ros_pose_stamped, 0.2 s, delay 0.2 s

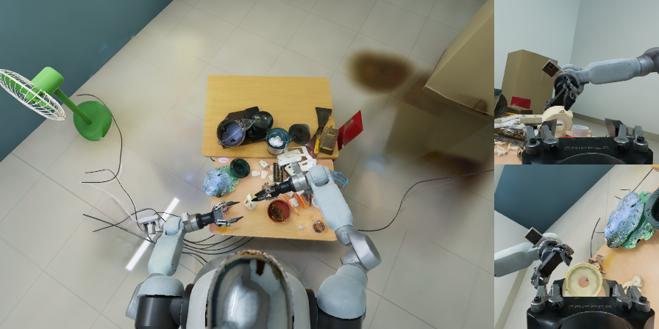R 398 -11 112, -26 90 -36, 60 -15 -78, 52. L 340 49 122, 28 -95 14, -95 -26 16, 69. Camera 76 6 1354, 36 2 -93, 4 -100 0
right_pose: {position: {x: 0.3978, y: -0.0112, z: 0.1124}, orientation: {x: -0.752, y: -0.341, z: -0.082, w: 0.558}}
right_gripper: {position: 0.0523}
left_pose: {position: {x: 0.3399, y: 0.0495, z: 0.1223}, orientation: {x: 0.555, y: -0.349, z: 0.566, w: 0.500}}
left_gripper: {position: 0.0686}

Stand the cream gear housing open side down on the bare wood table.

right_pose: {position: {x: 0.3681, y: -0.0093, z: 0.1181}, orientation: {x: -0.738, y: -0.096, z: -0.047, w: 0.667}}
right_gripper: {position: 0.0414}
left_pose: {position: {x: 0.3398, y: 0.0494, z: 0.1223}, orientation: {x: 0.555, y: -0.349, z: 0.565, w: 0.500}}
left_gripper: {position: 0.0675}
